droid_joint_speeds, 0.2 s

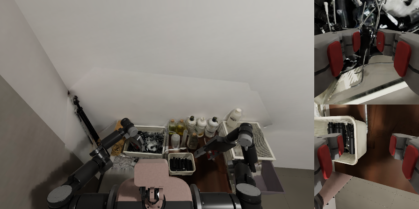R joints -45 68 -103 118 74 -130 -121, 355 -334 154, 4 37 -93, 0 -93 -37, 95. L joints -148 -108 144 -48 -39 91 -18, 483 145 25, 5 -12 -99, -59 -81 7, 37. Camera -126 -27 1223, 69 2 -73, 0 -100 -2

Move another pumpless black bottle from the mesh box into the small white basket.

[0.00, 0.00, 0.00, 0.00, 0.00, 0.00, 0.00, 0.11, 0.16, 0.10, 0.04, -0.26, 0.07, -0.02, -0.07, 0.64]
